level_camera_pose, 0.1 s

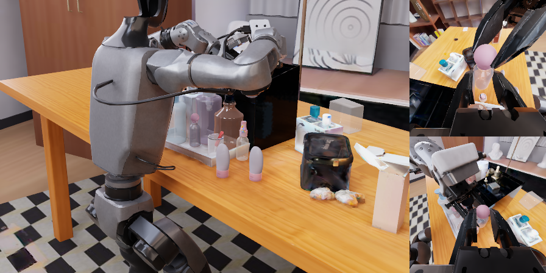R 125 261 1239, -14 40 91, 99 -2 16, 23. L 123 303 1249, 74 46 -48, -57 7 -82, 29. Camera 530, 0 35 94, 100 -1 0
R531565560486540591599498516023 L531576562574546452443507418029

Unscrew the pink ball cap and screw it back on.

R531565560486540591599498516011 L531576563575545452444508418050
